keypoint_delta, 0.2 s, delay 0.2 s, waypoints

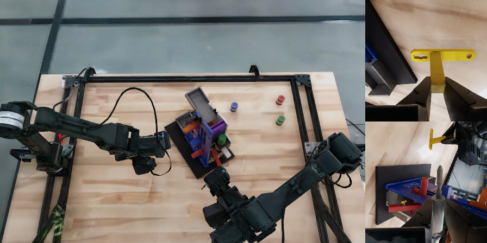R 75 835 208, -47 59 66, -41 -81 42, 11. L -124 957 365, 25 90 37, -94 31 -12, 12. Camera 1041, -1 90 43, 100 1 0

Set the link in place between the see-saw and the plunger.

R501500501494491504503509494 L511500485531493499506496500
